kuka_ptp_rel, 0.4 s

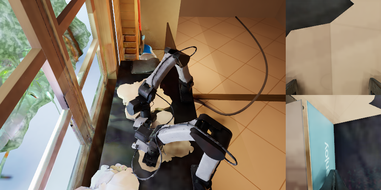R joints 46 117 83 -44 -22 -19, 252 36 54, -13 40 -91, 90 -33 -27, 0. L joints -30 92 45 -36 -1 -12, 232 178 15, 10 -4 -99, -32 -95 1, 76. Camera 256 606 936, 3 -69 -72, -100 -4 0

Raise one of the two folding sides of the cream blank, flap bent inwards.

R: PTP_REL {A1 0.09, A2 -0.01, A3 -0.06, A4 0.06, A5 0.11, A6 0.04}
L: GRIP(76.0)
